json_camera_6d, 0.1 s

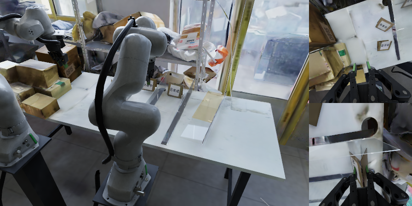R -36 -149 1441, 0 82 57, 36 -53 77, 32. L -559 -232 1231, 10 69 71, 88 27 -39, 40. Camera 775, 0 -82 -57
{"right": {"position": [-0.036, -0.149, 1.441], "rotation": [-0.933, -0.203, 0.297, 0.360, -0.530, 0.768], "gripper": 0.032}, "left": {"position": [-0.559, -0.232, 1.231], "rotation": [0.460, -0.668, 0.585, 0.882, 0.270, -0.386], "gripper": 0.040}}

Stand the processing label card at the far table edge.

{"right": {"position": [-0.038, -0.139, 1.450], "rotation": [-0.932, -0.204, 0.301, 0.363, -0.532, 0.765], "gripper": 0.000}, "left": {"position": [-0.559, -0.232, 1.231], "rotation": [0.460, -0.668, 0.585, 0.882, 0.270, -0.386], "gripper": 0.041}}
